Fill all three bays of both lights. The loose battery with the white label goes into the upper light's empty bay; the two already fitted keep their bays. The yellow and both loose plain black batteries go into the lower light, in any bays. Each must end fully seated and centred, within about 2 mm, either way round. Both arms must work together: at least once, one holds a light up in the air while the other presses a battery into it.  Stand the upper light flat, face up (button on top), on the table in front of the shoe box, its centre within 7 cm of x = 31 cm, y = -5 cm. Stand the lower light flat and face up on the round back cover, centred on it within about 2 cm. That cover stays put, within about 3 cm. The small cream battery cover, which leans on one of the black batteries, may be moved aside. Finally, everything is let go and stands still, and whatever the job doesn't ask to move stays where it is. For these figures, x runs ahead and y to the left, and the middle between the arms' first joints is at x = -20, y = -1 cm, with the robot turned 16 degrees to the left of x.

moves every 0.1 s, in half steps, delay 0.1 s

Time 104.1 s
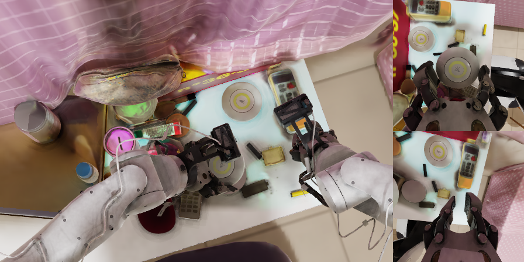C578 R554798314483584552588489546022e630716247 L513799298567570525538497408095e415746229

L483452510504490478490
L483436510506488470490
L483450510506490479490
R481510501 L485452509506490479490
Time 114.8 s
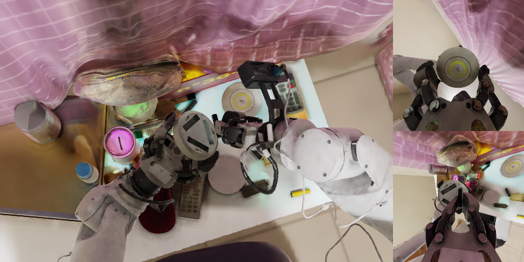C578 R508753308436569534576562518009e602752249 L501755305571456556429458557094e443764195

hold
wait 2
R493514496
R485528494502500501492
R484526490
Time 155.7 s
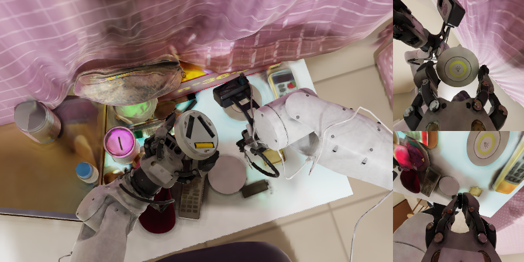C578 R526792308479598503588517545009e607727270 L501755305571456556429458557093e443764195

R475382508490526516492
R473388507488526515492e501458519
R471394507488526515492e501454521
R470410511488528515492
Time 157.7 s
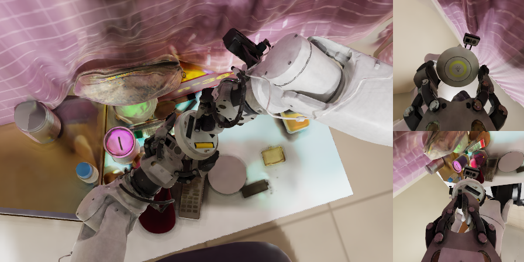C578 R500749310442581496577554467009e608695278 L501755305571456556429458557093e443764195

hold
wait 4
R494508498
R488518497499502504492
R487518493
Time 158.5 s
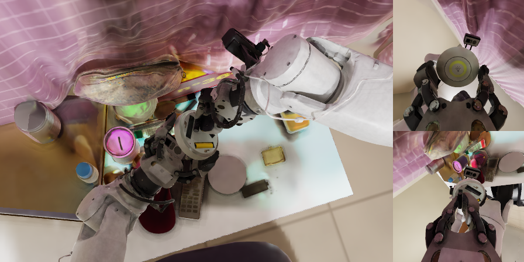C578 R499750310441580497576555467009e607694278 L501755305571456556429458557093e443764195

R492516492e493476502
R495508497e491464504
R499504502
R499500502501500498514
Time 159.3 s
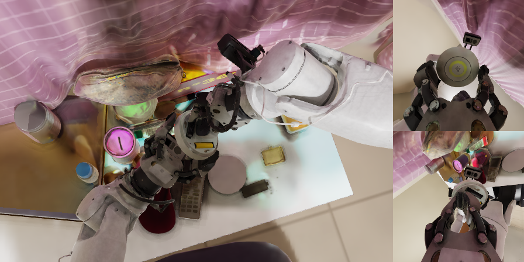C578 R497752309440580496576555466014e606691278 L501755305571456556429458557093e443764195

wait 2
R503492497502504499500
R508484494505506497500
R504482491505504497493e504462491
R502486492505504497493e500456492
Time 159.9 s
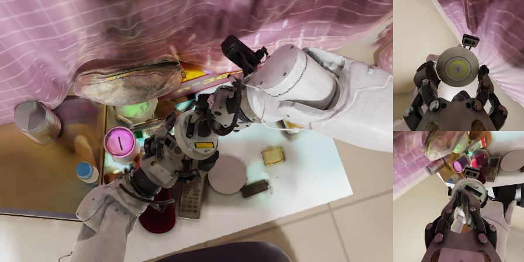C578 R498751308441581499576555465012e607690277 L501755305571456556429458557093e443764195

R503496497505502497500
R497500497
R494508498
R491510496e486476505
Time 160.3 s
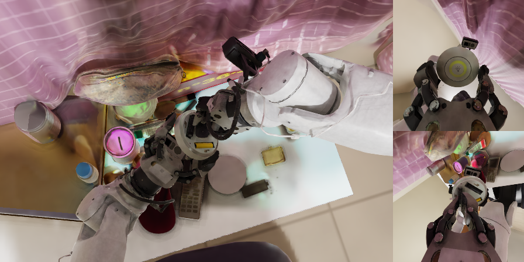C578 R498750308442581502576555465004e607685277 L501755305570456556429458557093e443764195

R491512496e484472504
R495508497
R493508496
R492508498
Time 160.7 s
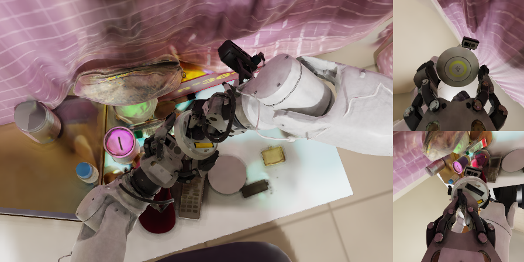C578 R497752307442581502576555465004e605682277 L501755305570456556429458557093e443764195

R495506497e489488503
R497504495e491486502 L502496499
R499502496 L502494499
R499502496 L502494499
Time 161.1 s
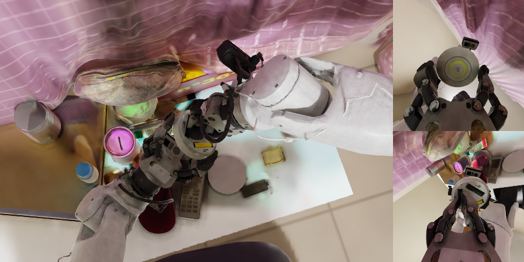C578 R496752307442581502576555465004e604681278 L500756305570457556429458557093e443764195

R497502495 L502494499
R497502495 L502496499
R497502495 L502496499
R499502496 L502496499
R499502496 L502496499
R497502495 L502496499
R497502495 L502496499
R499502496 L502496499
R499502496 L502496499
R506492500 L502496499
R516482502 L502496499
R533470509
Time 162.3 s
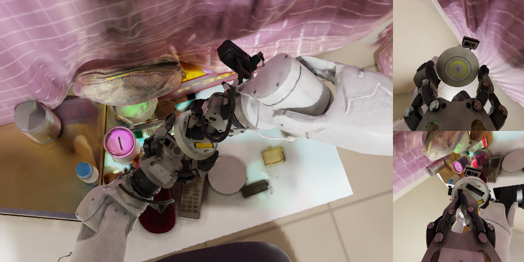C578 R497751307442581501576555465004e605680277 L501755304571456555429458557093e443764195

R546462514 L495506503
R539450517e522468473 L495508503
R529440514e513460474 L496508501
R516458510 L496504501
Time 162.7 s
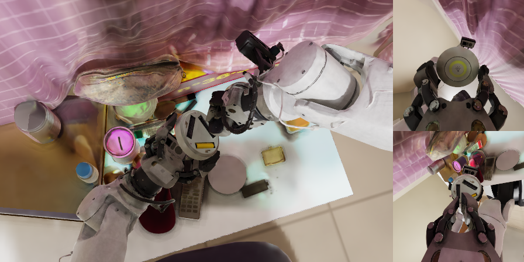C578 R505742309442582500576554465004e610677272 L501755304571456555429458557093e443764195

R505484505
hold
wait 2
R523498498503496497505 L502506499506500508490
R544498497505494495505 L504510499510502515490
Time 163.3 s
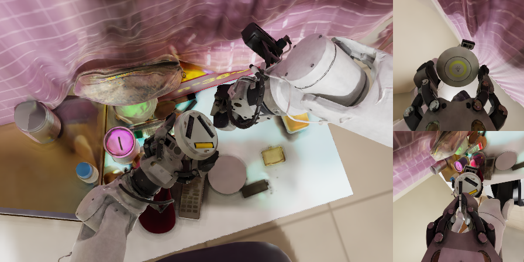C578 R507740310442582501577554466004e611675270 L501755304571456555429457556093e442764195

R560496499507494496511 L507512498513502522490
R569498496509492496509 L509514496514502524490
R550498497507494498505e528490464 L507510496510502515490
R550496497507494498508e524488465 L507508498512502518490
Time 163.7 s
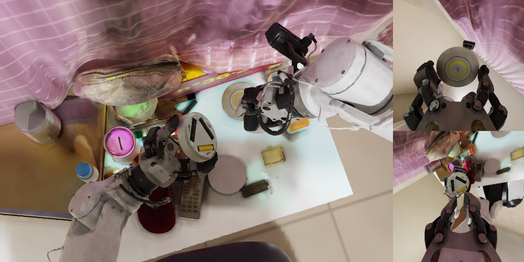C578 R519740309445583502580554473015e619676263 L502758304577462551438442552093e438764198

R565496497510492494508 L509516496516502525490
R552496499507494498505 L507510498513502520490
R552496497507494498508 L509510496513502520490
R565498497509492496508 L510514494516502525490
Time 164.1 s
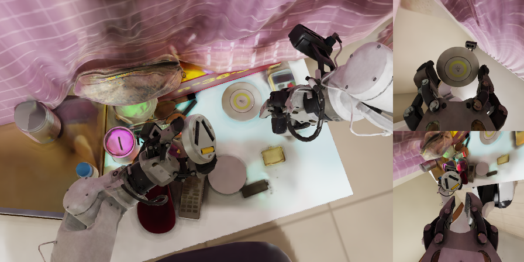C578 R531740308448585504583552481025e625677256 L503762303583471547449428546093e435763199

R550496499507494498505 L507510496513502520490
R550494499507494498509 L507510498513502520490
R563496496509492496508 L509516496516502525490
R550496499507494498500 L507510498514502518490
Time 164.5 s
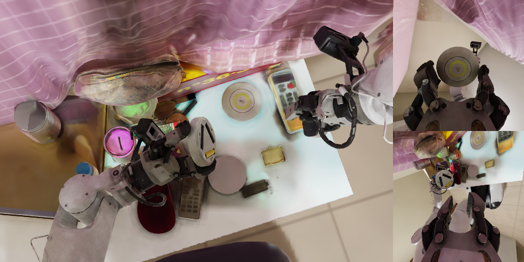C578 R542740307450586506586550488035e630682249 L504765303587479544460417539093e432762201

R548496498507494498513e519526468 L507510496514502518490
R563496498509492496512 L510516494516502525490e491498502
R550494499507494498507 L507510496511500520490
R542494499506496500500 L506508500513500520490
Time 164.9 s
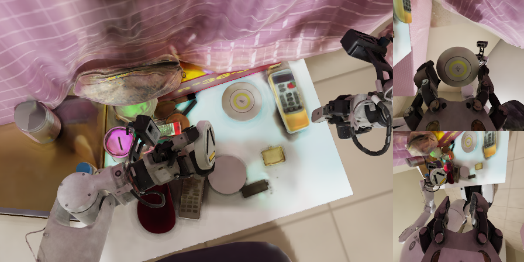C578 R555739306452588507588548495049e634690242 L506768302590489542475408530093e428761202

R548496500507494498500 L507518496519502530490
R529496501 L510518494520502532490
R507496504 L510516494521502530490
L510518494521504530490
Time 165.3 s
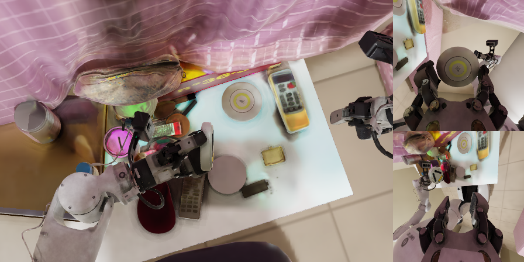C578 R561739306453588508588547499049e636696239 L506773301591504541497401517093e425760202

L512518495520504532490
L512518495522502533490
L512516493521502530490
L510518492521504530490
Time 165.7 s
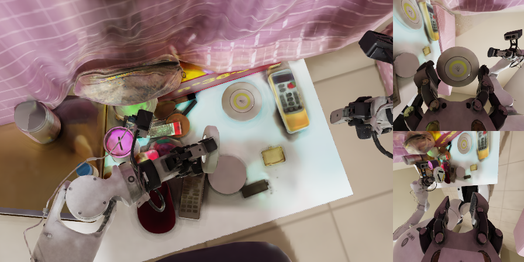C578 R561739306453588508588547499049e636696239 L508777301588520542521402502093e421759203

L510518492521506530490
L510518494519510528490
L512520493518514525490e497496518
L512522495518518525490e497494526
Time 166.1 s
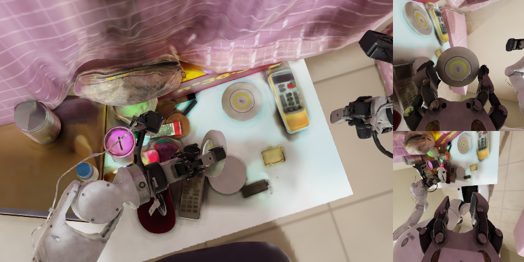C578 R561739306453588509588547499049e636696239 L509782300586531541539409488093e419757205

L512522495517522523490
L509524496517526523490
L507526496516526525490
L507526496516526525490
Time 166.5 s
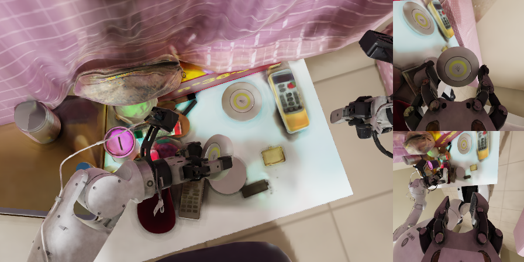C578 R561739306453588509588547499049e636696239 L511787298585541531550419470093e418756211

L509524496517526523490
L509526498517526523490
L509526496517526523490
L509524496515526523490
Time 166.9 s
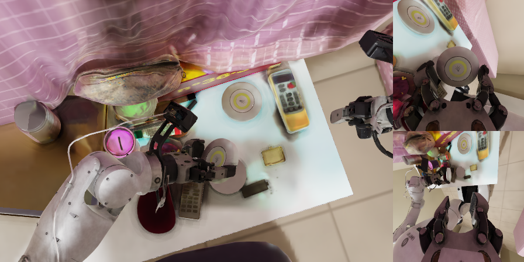C578 R561739306453588509588547499049e636696239 L512793298582554520556435448093e418752220

L509524496515526523490
L509524498517526523490
L509526496517526523490
L509526496517526523490
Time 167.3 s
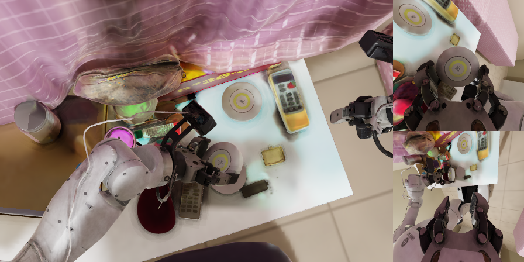C578 R561739306453588509588547499049e636696239 L513798297575565512554452431093e420749227

L509526496517526523490
L509526496516528525490
L509524496514528524490
L507524496515526523490e525494523
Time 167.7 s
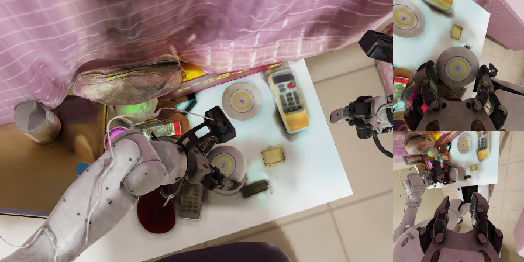C578 R561739306453588509588547499049e636696239 L515803296564576507546469417081e423747233

L507526496517526523460e524496519
L508530494515524523460
L507532496515524523460
L500500500500500500465
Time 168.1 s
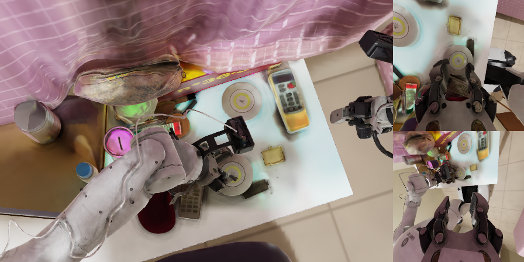C578 R561739306453588509588547499049e636696239 L516809296552585506534486407020e427746237

L500500500500500500480
L495508505505504505495
L503506497
hold
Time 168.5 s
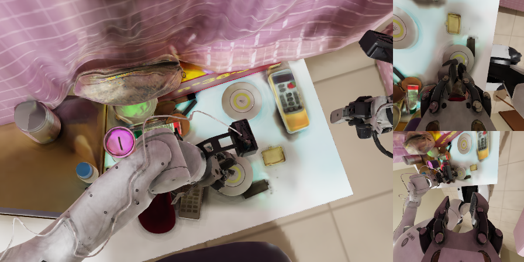C578 R561739306453588509588547499049e636696239 L516809295552585506534486407000e428745238

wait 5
L500504500503506505540
L502508499506512510540
L507508498507514512540
L507510496507516512540
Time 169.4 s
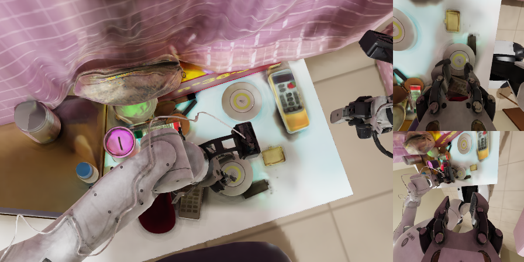C578 R561739306453588509588547499049e636696239 L516810295549587506529490405035e429744239

L505510495507518514540
L505512497509518515540
L507510498509516513540
L507512496506514510527
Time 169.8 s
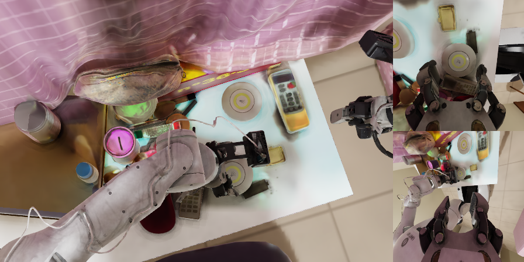C578 R561739306453588509588547499049e636696239 L517813295539592506516499401099e433743242

L507520498503508505512
L506528500
L505532497
L507530496
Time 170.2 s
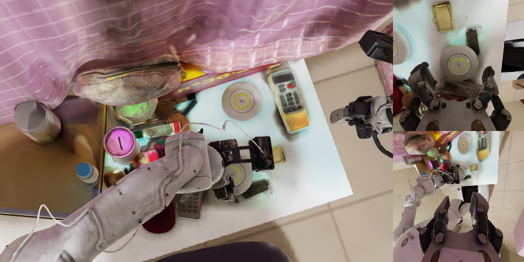C578 R561739306453588509588547499049e636696239 L518817295538592506513501401111e435743243

L505524497
L505518497
L503510497499500502460
L503504497500500500460
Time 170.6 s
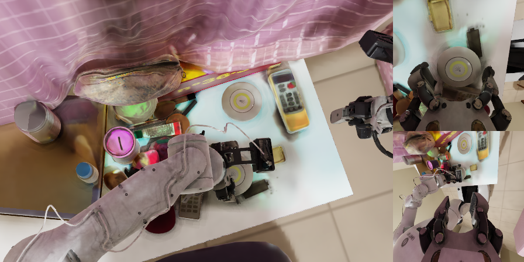C578 R561739306453588509588547499049e636696239 L519821295537593506513501401099e437743243

L502500499500500500460
L501500498498500499460
L501500498498500499460
L501500498500498500460
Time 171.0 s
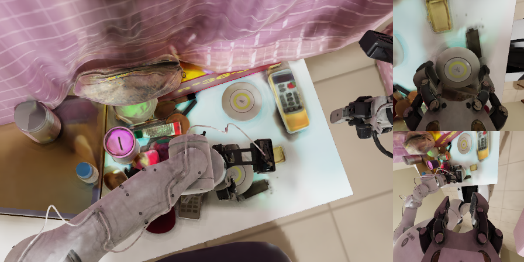C578 R561739306453588509588547499049e636696239 L519821295537593506513501401095e437744243

L500492500
L501482498
L495476503
L490472506
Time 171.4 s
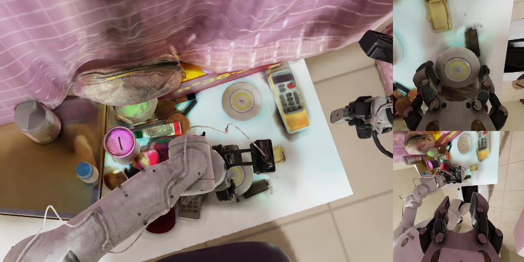C578 R561739306453588509588547499049e636696239 L518819294537593506513501401095e436743243

L488480507
L492488506
L497494503
L499494502
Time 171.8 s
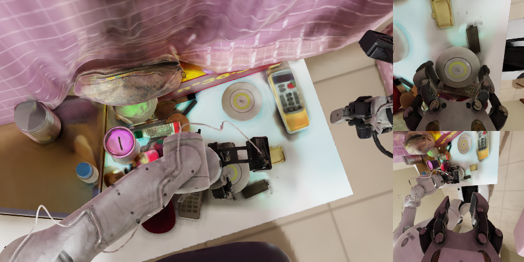C578 R561739306453588509588547499049e636696239 L516817295537593506513501401095e434743243

L502496501
L501496502
L501496502
L501496502
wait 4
L498510499
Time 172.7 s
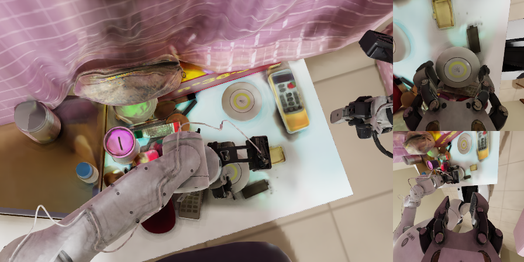C578 R561739306453588509588547499049e636696239 L516816295537593506514501401095e434743243

L496522501
L496526499
L499522496
L502516494
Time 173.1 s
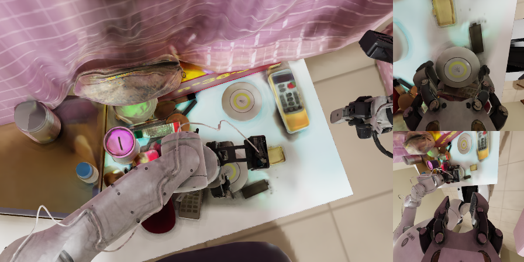C578 R561739306453588509588547499049e636696239 L516819296538592506514501401095e434743243

L499516496
L499512496
L499508496
L501506496499502502514
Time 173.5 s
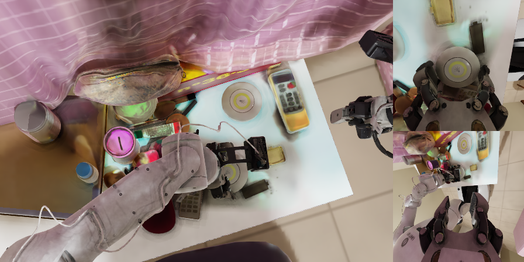C578 R561739306453588509588547499049e636696239 L516821296538592506514501401095e435743242

L501504496499502502513
L499504498500500500511
hold
hold
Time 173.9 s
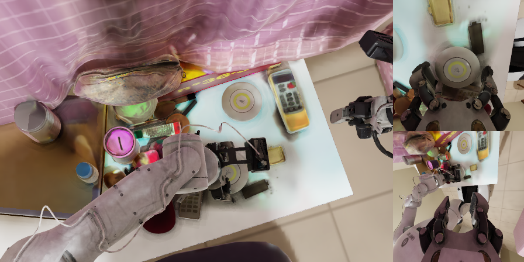C578 R561739306453588509588547499049e636696239 L516821295537593506513501401107e435744242

hold
hold
L496484499
L492468500
L484446500
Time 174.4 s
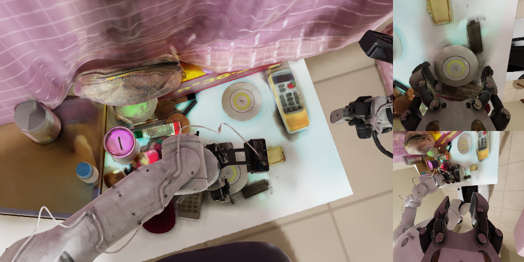C578 R561739306453588509588547499049e636696239 L515819294537593505513501401107e433743242

L476432496
L468422487
L463418482
L458416479
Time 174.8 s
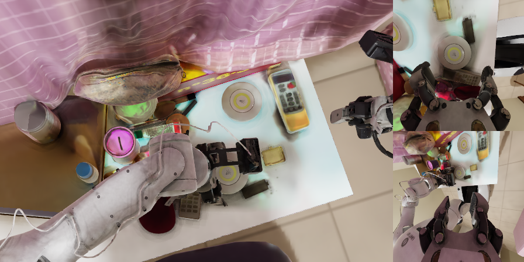C578 R561739306453588509588547499049e636696239 L510806292537593505513500401107e425741241

L457416476
L462428480
L469440485
L483466493e473470507
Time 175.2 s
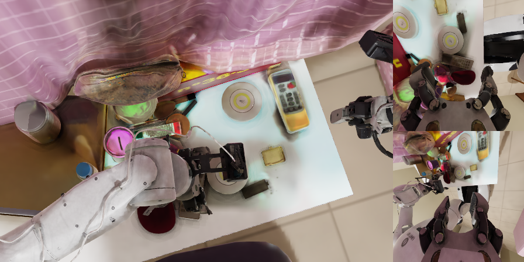C578 R561739306453588509588547499049e636696239 L502792287537593505513500401107e415737239

L496488501e487478511
L496500501
hold
hold
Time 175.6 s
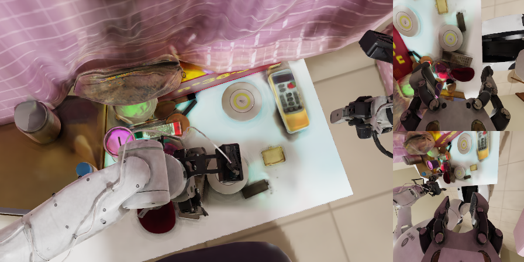C578 R561739306453588509588547499049e636696239 L500789286537593506513501401107e412734240

hold
hold
hold
hold
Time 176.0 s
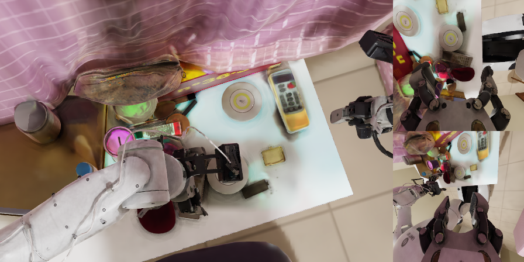C578 R561739306453588509588547499049e636696239 L500789286537593506513501401107e412734240

hold
hold
hold
hold
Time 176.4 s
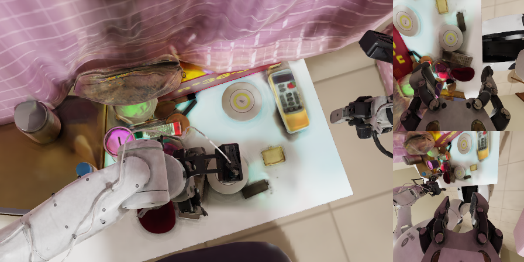C578 R561739306453588509588547499049e636696239 L500789286537593506513501401107e412734240

hold
hold
hold
hold
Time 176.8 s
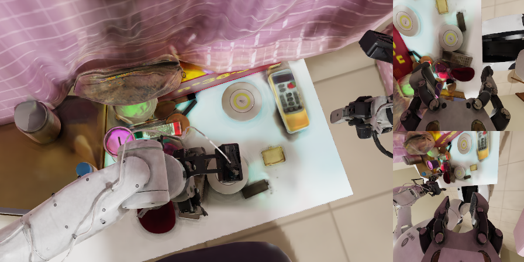C578 R561739306453588509588547499049e636696239 L500789286537593506513501401107e412734240

done
